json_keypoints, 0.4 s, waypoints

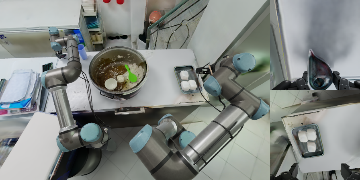R 372 -366 431, 47 -1 -88, 1 100 0, 87. L 747 853 41, -3 27 -96, -99 -11 0, 54. Camera -141 33 1090, 47 2 -88, 8 -100 2
{"right": {"points": [315.0, -364.5, 536.7, 371.3, -419.2, 431.3, 372.4, -311.9, 430.8]}, "left": {"points": [750.9, 820.7, 157.1, 710.7, 848.5, 41.4, 784.3, 856.8, 41.5]}}

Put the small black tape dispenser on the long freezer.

{"right": {"points": [315.0, -364.5, 536.7, 371.3, -419.3, 431.3, 372.4, -311.9, 430.8]}, "left": {"points": [773.5, 776.6, 154.6, 753.1, 806.9, 39.1, 786.0, 811.2, 39.1]}}
